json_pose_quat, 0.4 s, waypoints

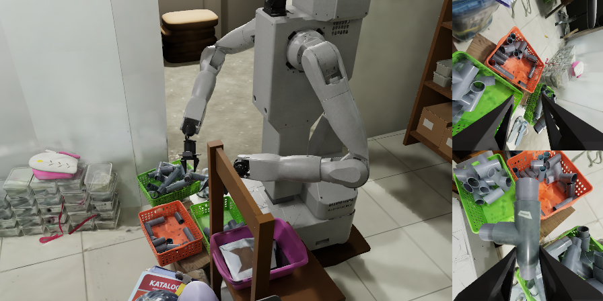R 440 -105 194, 17 53 -83, 93 -36 -4, 38. L 439 157 265, 70 -21 -69, 50 -54 67, 49. Base. Camera 791 1455 1411, -27 -78 -56, -95 32 0
{"right": {"position": [0.440, -0.105, 0.194], "rotation": [0.180, -0.792, -0.536, -0.229], "gripper": 0.038}, "left": {"position": [0.439, 0.157, 0.265], "rotation": [0.266, 0.828, 0.398, 0.293], "gripper": 0.049}, "base": [0.000, 0.000, 0.000]}

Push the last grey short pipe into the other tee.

{"right": {"position": [0.454, -0.243, 0.190], "rotation": [0.012, -0.775, -0.494, -0.393], "gripper": 0.000}, "left": {"position": [0.438, 0.157, 0.265], "gripper": 0.050}}
